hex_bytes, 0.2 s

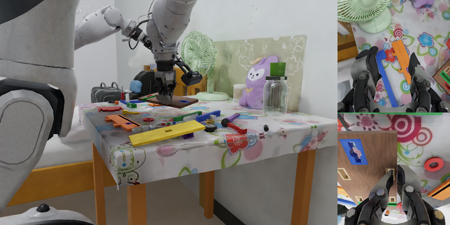R -7 153 917, 4 99 9, -65 10 -75, 6. L -35 -34 1238, 83 55 9, 12 -1 -99, 47. Camera 207, 0 20 98, 100 0 0

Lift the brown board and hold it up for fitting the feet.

9777F0702A307326F0FFF8038F87E767B8B9892C83
